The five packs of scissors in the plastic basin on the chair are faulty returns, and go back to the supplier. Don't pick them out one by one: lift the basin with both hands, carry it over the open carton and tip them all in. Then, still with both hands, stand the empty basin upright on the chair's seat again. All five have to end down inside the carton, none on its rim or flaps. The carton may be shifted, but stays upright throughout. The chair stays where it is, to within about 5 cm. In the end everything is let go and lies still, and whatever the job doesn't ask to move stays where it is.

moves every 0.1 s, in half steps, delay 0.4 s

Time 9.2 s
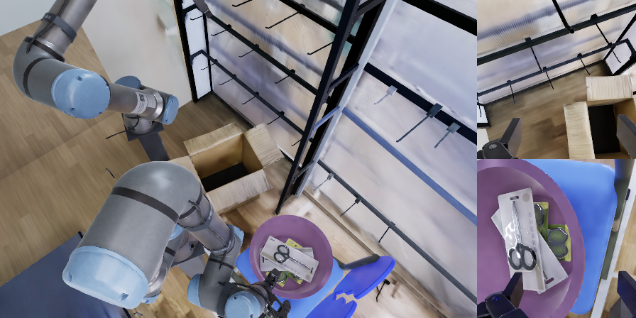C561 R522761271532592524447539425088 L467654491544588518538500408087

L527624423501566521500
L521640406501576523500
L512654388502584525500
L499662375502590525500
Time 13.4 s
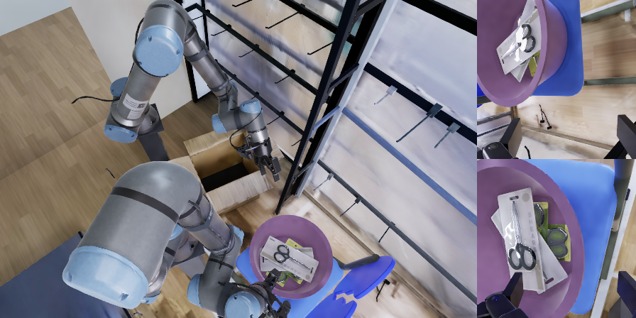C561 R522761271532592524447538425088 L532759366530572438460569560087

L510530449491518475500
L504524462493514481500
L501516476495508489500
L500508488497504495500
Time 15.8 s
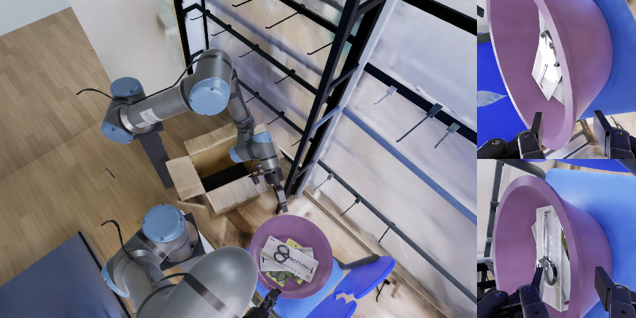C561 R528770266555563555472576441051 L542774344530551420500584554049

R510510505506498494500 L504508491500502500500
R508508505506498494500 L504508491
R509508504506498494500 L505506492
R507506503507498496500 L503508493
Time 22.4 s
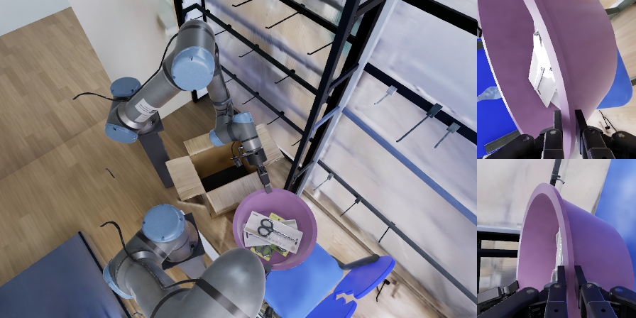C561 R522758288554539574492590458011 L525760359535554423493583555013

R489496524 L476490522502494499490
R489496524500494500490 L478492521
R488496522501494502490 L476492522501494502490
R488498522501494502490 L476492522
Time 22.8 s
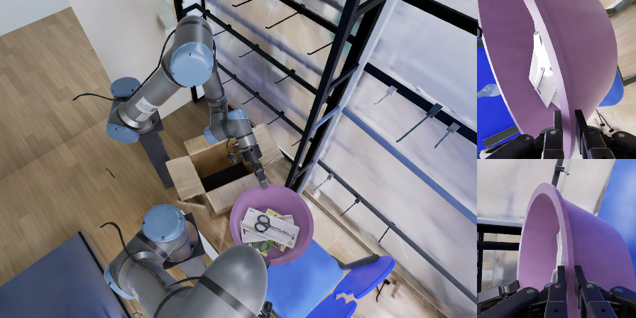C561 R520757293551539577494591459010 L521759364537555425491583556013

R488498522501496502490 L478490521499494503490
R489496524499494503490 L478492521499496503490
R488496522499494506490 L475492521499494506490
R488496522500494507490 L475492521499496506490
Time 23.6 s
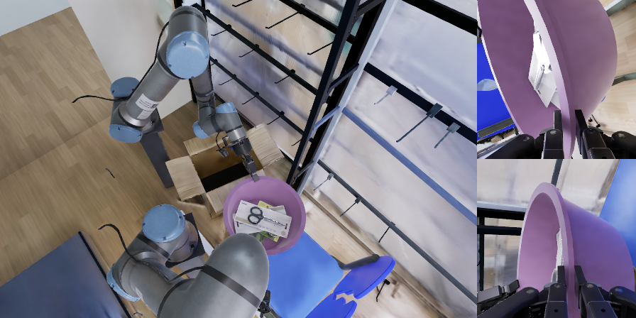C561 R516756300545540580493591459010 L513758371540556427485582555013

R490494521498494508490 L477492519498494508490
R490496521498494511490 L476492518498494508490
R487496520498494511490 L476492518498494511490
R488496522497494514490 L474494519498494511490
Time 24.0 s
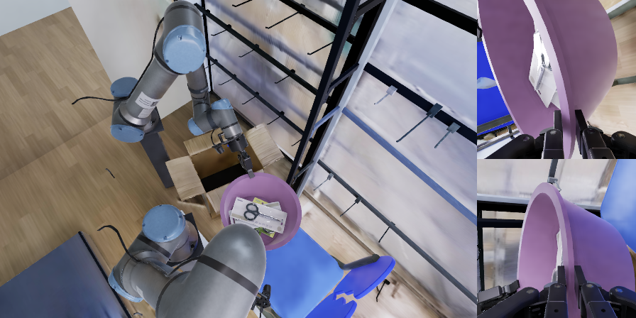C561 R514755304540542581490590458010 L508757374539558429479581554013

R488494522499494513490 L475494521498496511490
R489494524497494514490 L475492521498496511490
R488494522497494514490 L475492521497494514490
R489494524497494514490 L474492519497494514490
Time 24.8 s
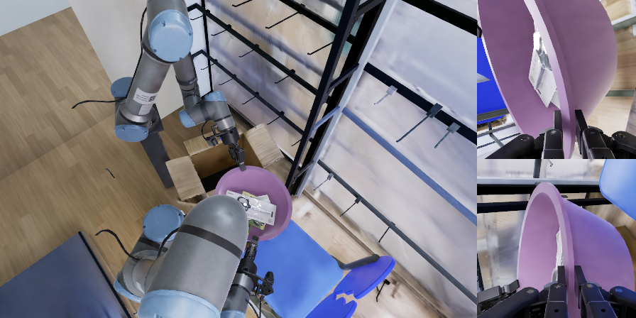C561 R510753311527549583480587455010 L499756382535562430463578550013

R491494523497494514490 L477494519497496514490
R491494523497494514490 L477494519494494513490
R490494525495494515490 L478494521494494513490
R490496525495494515490 L478494521496494512490
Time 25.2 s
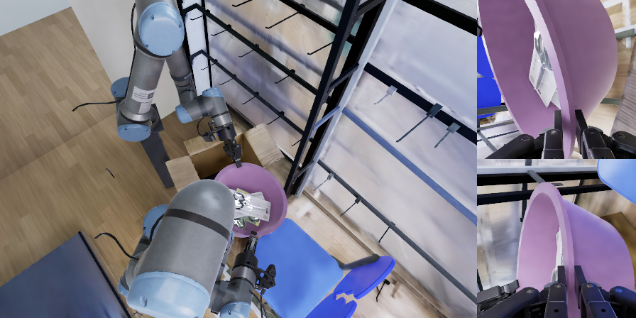C561 R508752316519554582473583452010 L494755386532564430453575547013

R491496527495494515490 L479492523497496514490
R490496525495496515490 L478494521496496512490
R493494526496496512490 L479494523496496512490
R493496526496496512490 L479496523496494512490
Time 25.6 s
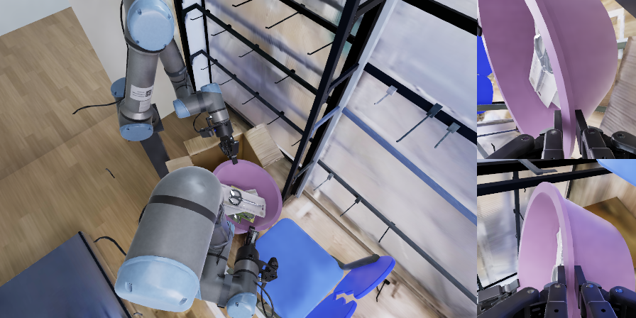C561 R506751320511557582468580449010 L490754389529564429445572543013

R492496529496494512490 L480494525496496512490
R492498529496496512490 L481496526496496512490
R493498530495496510490 L484496527496496509490
R494498528496496509490 L486496526496496509490
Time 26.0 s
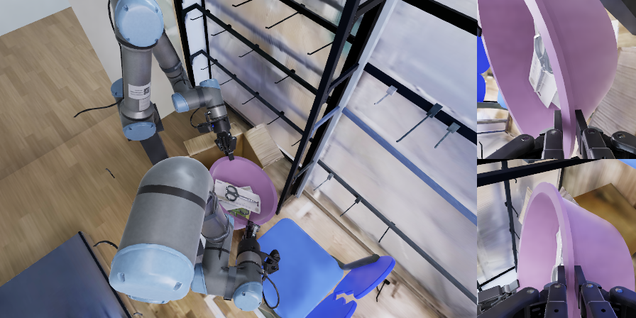C561 R505751324504559580463576446010 L486754393526565428439568540013

R493498530496496509490 L486496526495496508490
R493498530496496509490 L484496527495496508490
R496498531495496508490 L487498527497496507490
R493498530495496508490 L487498527498496508490
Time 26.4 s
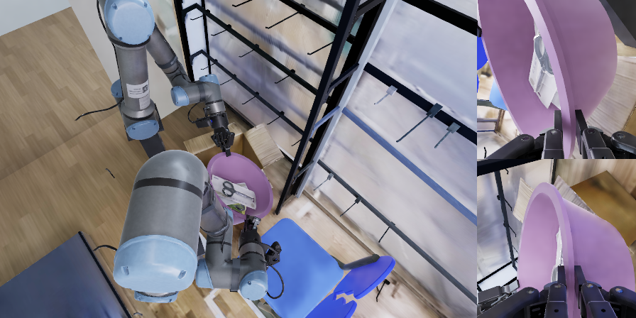C561 R504750330498561579459571443010 L483753397523565427433564537013

R493498530497496507490 L487498527497496507490
R494498532498496508490 L486498530497496507490
R495498529498496508490 L487498527497496507490
R494500532498496508490 L487498527497496507490
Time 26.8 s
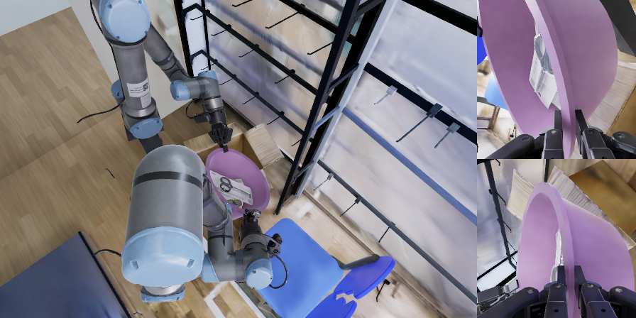C561 R502750335492563577456567440010 L480753402521565427429561534013

R494500532497496507490 L488498529497496507490
R493500533497496507490 L486498530495496508490
R493498530495498508490 L487498527495498508490
R490498530495498508490 L487498527497498507490
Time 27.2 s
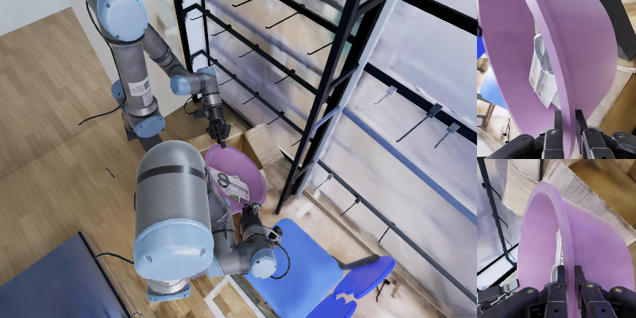C561 R501750340487564576454564438010 L477753407519564426425558531013

R490500530495498508490 L485498529497498507490
R489500531497496507490 L482500528497496507490
R489500528497496507490 L484500527497496507490
R488500526497498507490 L483500525497496507490
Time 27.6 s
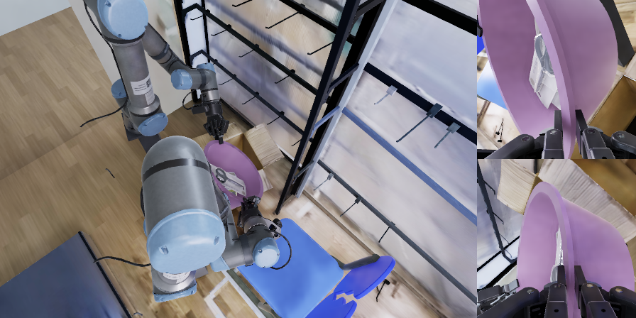C561 R500749347482565574452560436010 L474753413517563424421555528013

R488500526497498507490 L483498525497498507490
R485500529495498508490 L481498526495498508490
R486500526495498508490 L482500523497498507490
R486500526495498508490 L479500523495498508490
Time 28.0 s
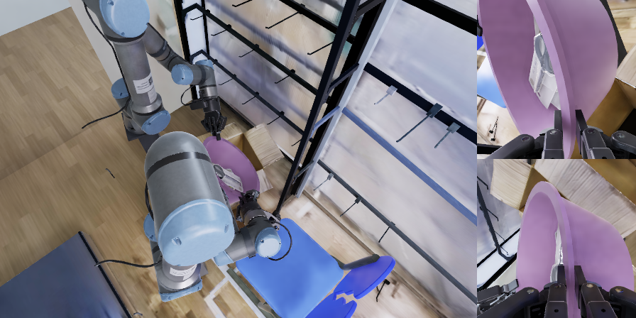C561 R498749351478565572451557434010 L471753417516563424418552526013

R484500524498498508490 L478500521495498508490
R480500525496498509490 L475500523496498509490
R482500523495498508490 L476500522496498509490
R479500523495498508490 L476500522496498509490
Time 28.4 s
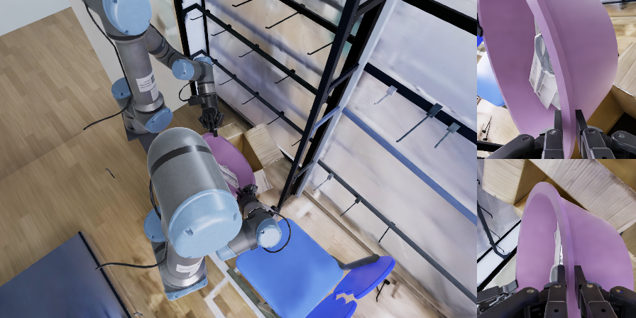C561 R495749357474566570449552432011 L467753422514562422415548523013

R481500522495498508490 L475500521495498508490
R478500521496498509490 L474502519495498508490
R478500518496498509490 L474502519495498508490
R478502518496498509490 L473502517496498509490
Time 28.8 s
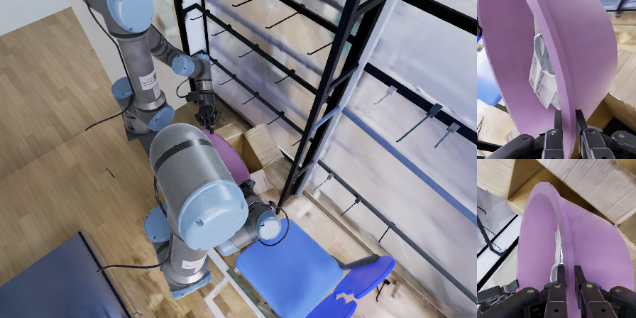C561 R492750360469566569447548430010 L463753425511560421413544521013

R476502518496498509490 L472502515495498510490
R476504518495498510490 L470502517495498510490
R476502518494498509490 L472502515495498510490
R476502518495498510490 L472504515495498510490
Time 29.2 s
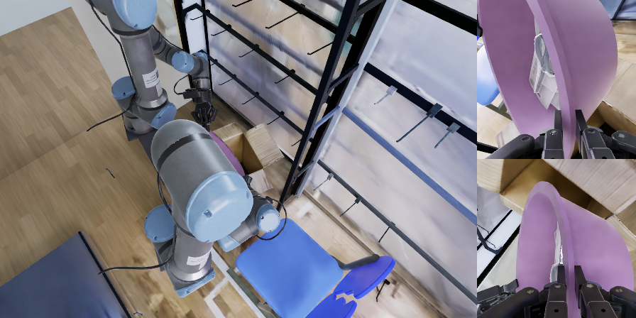C561 R488750364465566567445543428010 L458754428509559419410540519013

R477504517495500510490 L474506514495498510490
R476504518496500512490 L472506515493498511490
R477504517493498511490 L474504514495498510490
R477504517493498511490 L474504514492498514490
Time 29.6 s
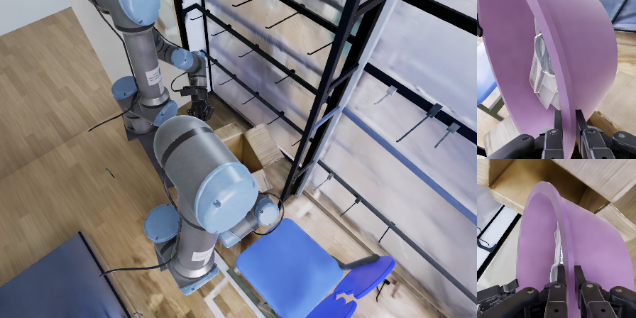C561 R484750367460566564443537426011 L453754431506557418408534517013

R478506518492498514490 L474506514492498514490
R477506519492498514490 L473506517492498517490
R478506518492498514490 L472506515492498514490
R480506520492498517490 L475506516492498517490
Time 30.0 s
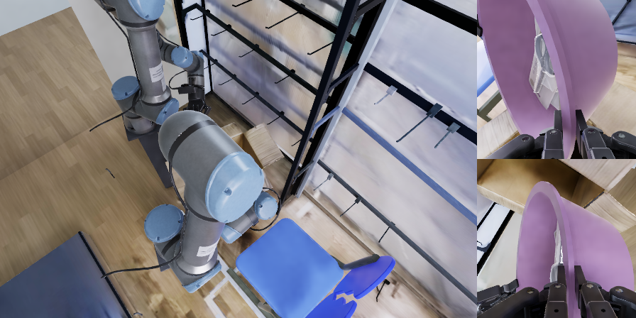C561 R479751370454565561441529424011 L448755434502554416405528515013

R482508523491500520490 L476508518490498518490
R483508525490498521490 L477510519490498521490
R489508524488498522490 L482510521486498523490
R494508525487498525490 L488510522486498526490
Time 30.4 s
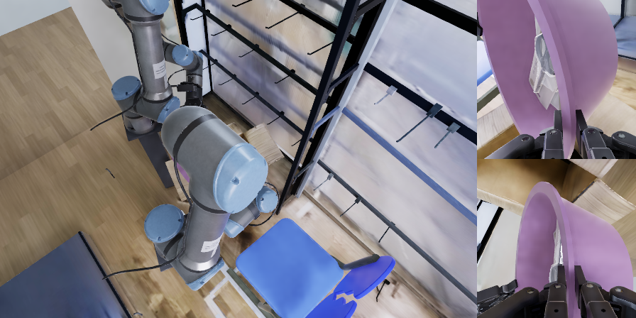C561 R475752373448563557440521423011 L443756436498550413403520513013

R503508524489500524490 L498506520486498523490
R508506521490500521490 L502506518490500521490
R515504516492500517490 L511504514492500517490
R517504515491500515490 L516504514492500517490
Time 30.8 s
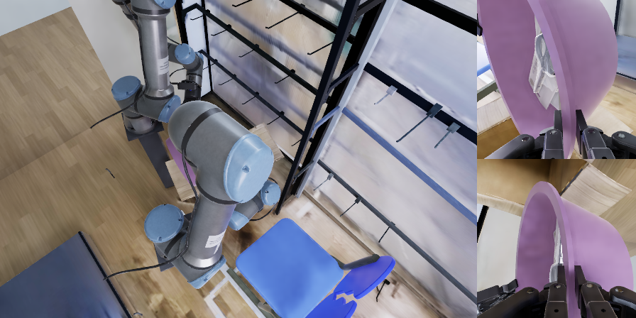C561 R473754377439559553439507421010 L439758440493543410401507511013

R521506515492500514490 L520504513492500517490
R524504516491500515490 L520504513491500515490
R525504513492500514490 L521504510491500515490
R524502511492500514490 L520502509492500514490
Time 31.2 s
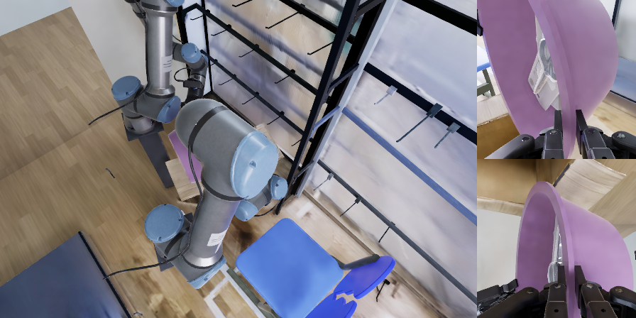C561 R474755381432554549439494421010 L440759443488535407401495511013

R524504511494500513490 L523502509492500514490
R525502513494500513490 L523500509494498513490
R517502508495500508490 L516500506495498508490
R516500506495500508490 L513500506495498508490
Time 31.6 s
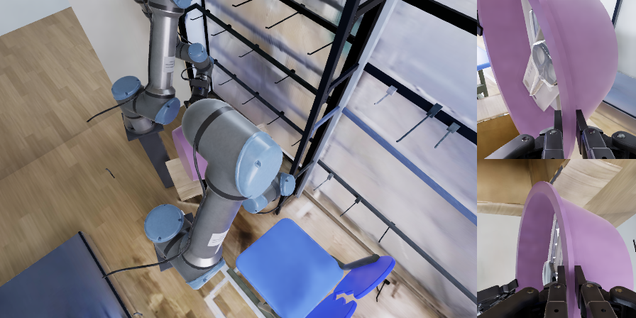C561 R479756383426550546440482422010 L444760446484528405402485512013

R514500508495500508490 L513500506494500509490
R518502510495500510490 L516500506495500510490
R516502506496500509490 L514500508495500510490
R516500506495500508490 L513500506495500508490
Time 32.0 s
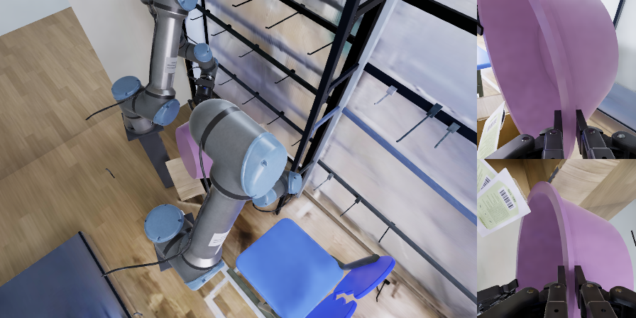C561 R482756385423546544441476423010 L447760447483525404403480512013

R514500508495500508490 L513500506494500509490
R513500506495500508490 L510500505497500507490
R510502505497500507490 L510498505495500508490
R510500505497500507490 L509498504497500507490
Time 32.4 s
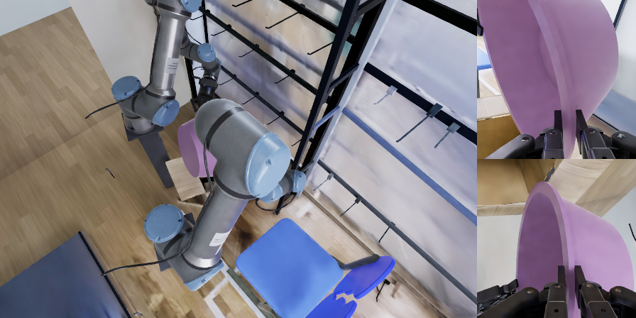C561 R484756386420543543443470423010 L449760448482520404404474512013

R510502505 L509500504497500507490
R509500504496500505490 L508500502497500507490
R508500505 L507500503
R508500505498500504490 L507498503498500504490
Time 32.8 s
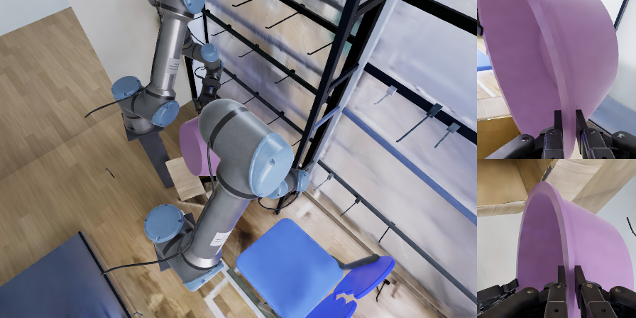C561 R487756387419540542444466424010 L451760449481517403406470513013

R505502504 L504498502
R506500501498500504490 L506498501498498504490
R504500502 L506500501
R507500503498500504490 L506500501498500504490
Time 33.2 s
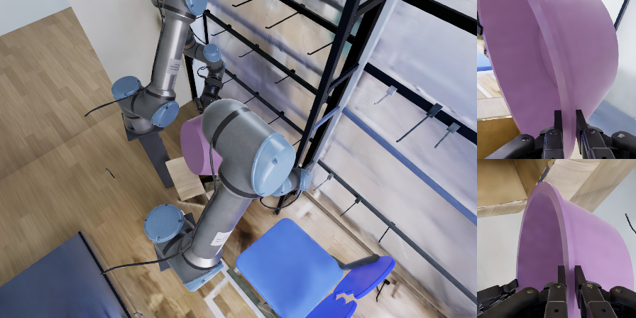C561 R488756388417539541445463425010 L453760450480515403407467514013

R505502504 L504500502498500504490
R507500503498500504490 L504498502
R505500504 L504498502498500504490
R507500503498500504490 L506498501
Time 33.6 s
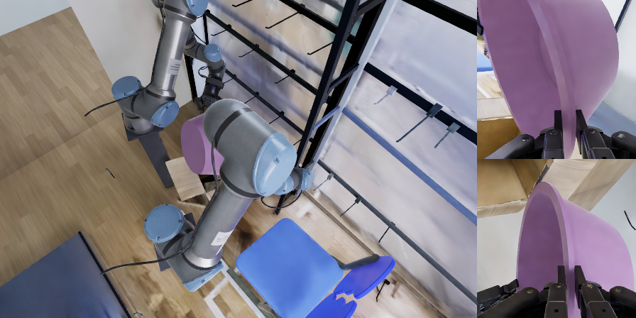C561 R489756389417538541446461426010 L454760450480513403407465514013

R504502502 L506500501498500504490
R507500503500498504490 L506500501
R505500504499500503490 L506500501496498505490
R504500502 L504498502
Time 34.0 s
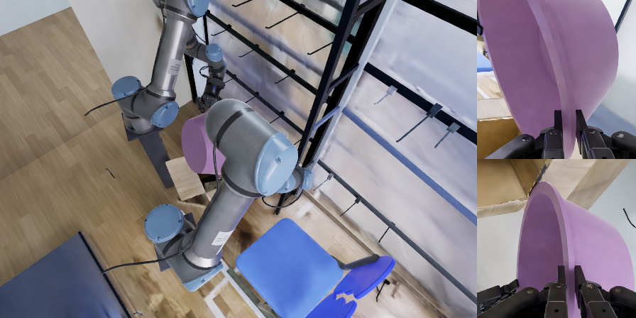C561 R490756389416536540447459426010 L454759451480512403408464515013

L503498501
L502498499
hold
hold
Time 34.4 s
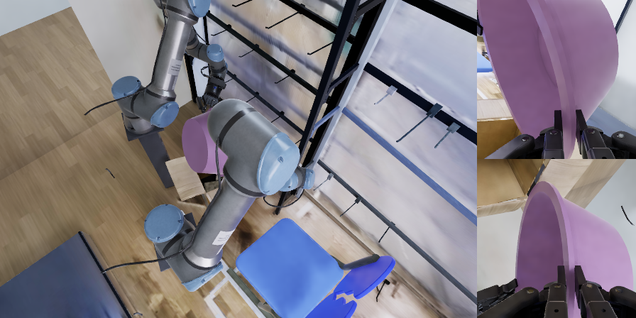C561 R491756390415535540448457426010 L455760451480510403409462515013

R502496489506500491490 L505496490505500490490
R503492479512500481490 L510494482512502481490
R504490473514500477490 L511492476513502475490
R504490473511502476490 L512492478512502478490
R505490471511502476490 L513490475511502476490
R505490471513502475490 L513490475513502475490
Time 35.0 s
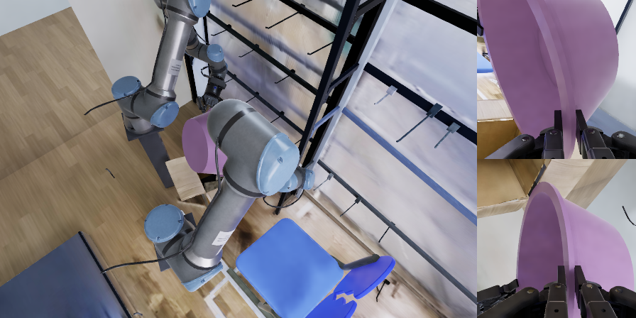C561 R491755389416536541447459426010 L455759450480512403408464515013

R505492471513502475490 L513492475513502475490
R505492471514502474490 L513492475513502475490
R505492471513502475490 L513492475513502475490
R505492471513502475490 L513492475513502475490
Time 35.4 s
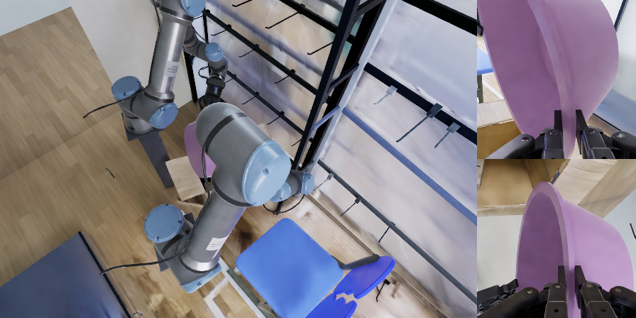C561 R491754384423545545441474424010 L458758446481522404404477514013

R505494471511502476490 L512492474513502475490
R504494469512504474490 L513492473513502475490
R504494469510502475490 L513494473511502476490
R506494468511502476490 L515494471511502476490
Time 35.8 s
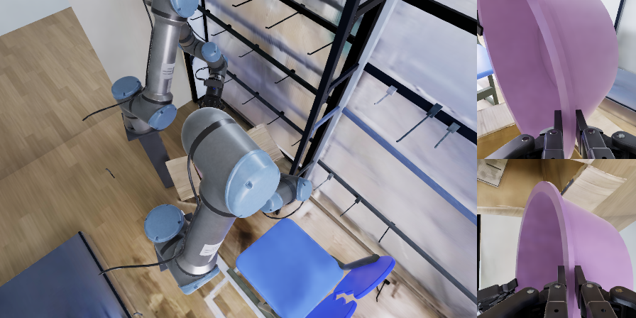C561 R492752378431553550437491423010 L460756441484534407401493514013

R507494470511502476490 L513494473511502476490
R506496468512502478490 L513494473511502476490
R504496469511502476490 L513494473509502477490
R506496468509502477490 L515496471509502477490
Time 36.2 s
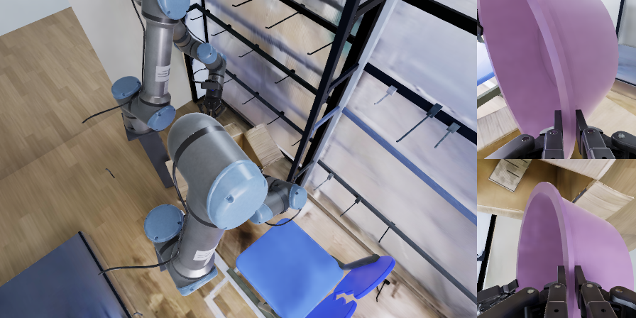C561 R493751373440559554435504424010 L462755437488542410401505515013

R505498471509502480490 L513496475509502480490
R505498471508502483490 L513496473508502483490
R507500470510502482490 L513496473508502483490
R506498468509504480490 L515498471509502480490
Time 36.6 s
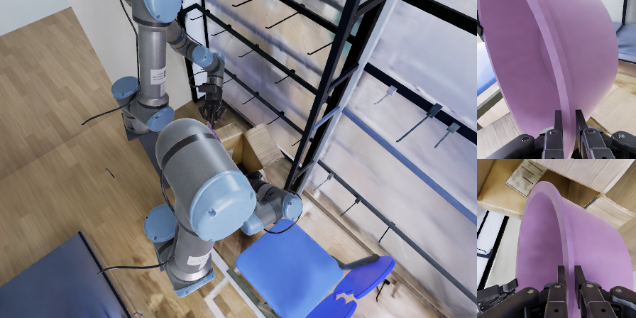C561 R494750367449562559436519426010 L464755432493549413403517517013

R507498470509502480490 L513498473509502480490
R507498470507502481490 L513498473507502481490
R508500469507502481490 L515496471508502483490
R507500467507502481490 L514496470506502484490
